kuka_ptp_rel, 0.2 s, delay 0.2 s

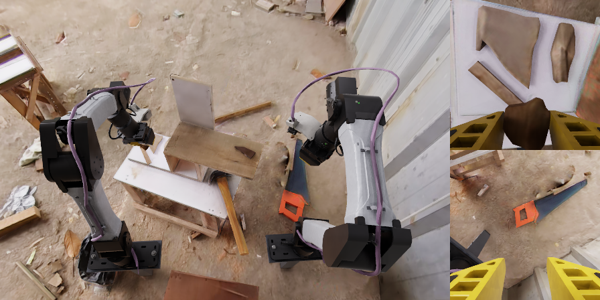R joints -9 67 76 -87 -6 -57, 199 -277 510, 24 7 -97, 74 -66 13, 35. L joints 1 109 80 -60 14 11, 356 229 352, 3 -24 -97, -19 -95 23, 36. Camera -174 -24 1132, 53 -3 -85, -5 -100 0

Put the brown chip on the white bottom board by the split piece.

R: GRIP(34.9)
L: PTP_REL {A1 -1.57, A2 1.42, A3 -3.17, A4 4.37, A5 -0.32, A6 -1.37}
L: GRIP(21.7)
